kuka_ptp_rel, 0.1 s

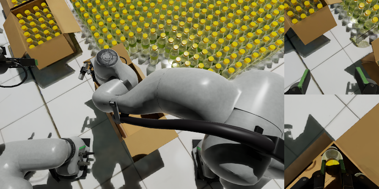R joints 59 18 0 -118 13 152 -28, 332 187 172, 5 29 -95, 98 -21 -1, 30. L joints 5 -63 7 -161 2 127 10, 349 446 403, 48 1 -88, 1 -100 0, 91. Camera 59 -45 929, 28 4 -96, 1 -100 -4

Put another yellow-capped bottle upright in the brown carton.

R: PTP_REL {A1 0.02, A2 0.10, A3 0.01, A4 0.09, A5 -0.02, A6 0.03, A7 0.03}
R: GRIP(0.3)
